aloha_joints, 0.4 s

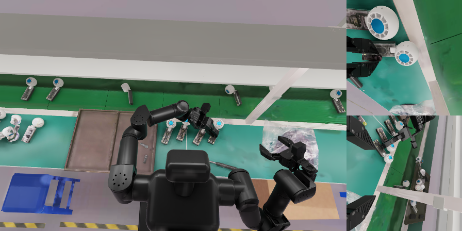R joints 26 -21 -75 -153 0 73 97, 265 -445 270, 73 34 -59, 40 -91 -2, 108. L joints -75 5 -93 -66 149 47 35, 352 -220 57, -24 -54 -81, -32 -74 59, 18. Camera -33 44 1276, 39 0 -92, 3 -100 1
[-1.302, 0.095, -1.627, -1.148, 2.598, 0.818, 0.606, 0.16, 0.459, -0.362, -1.308, -2.666, 0.006, 1.274, 1.685, 1.00]

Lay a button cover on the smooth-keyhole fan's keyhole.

[-1.307, 0.095, -1.629, -1.127, 2.592, 0.837, 0.592, 0.04, 0.459, -0.362, -1.308, -2.666, 0.006, 1.274, 1.685, 1.00]
